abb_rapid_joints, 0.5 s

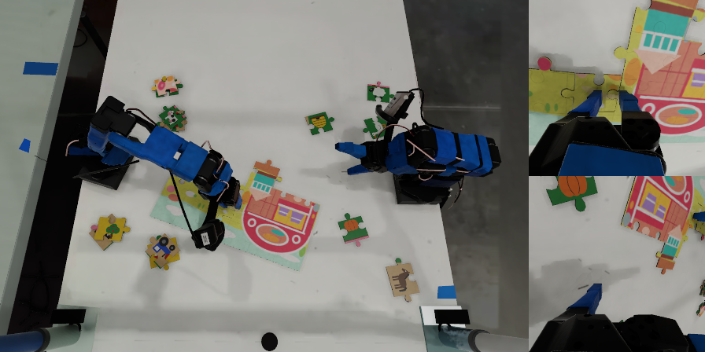R joints 2 -101 88 68 5, -4 -168 58, -2 58 -82, -7 81 58, 114. L joints 5 30 -5 55 15, -84 50 17, -6 -17 -98, -10 -98 17, 17. Camera -262 -18 636, 37 2 -93, 8 -100 1
T_ROB_R: MoveAbsJ [2.5,-101.1,87.6,68.3,5.2], vmax, fine, tool0;
T_ROB_R: g_MoveTo 113.8;
T_ROB_L: MoveAbsJ [5.3,30.3,-5.2,54.9,15.1], vmax, fine, tool0;
T_ROB_L: g_MoveTo 17.3;

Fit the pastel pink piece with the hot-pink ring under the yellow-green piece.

T_ROB_L: MoveAbsJ [4.9,33.6,-18.3,66.9,15.5], vmax, fine, tool0;
T_ROB_L: g_MoveTo 17.2;
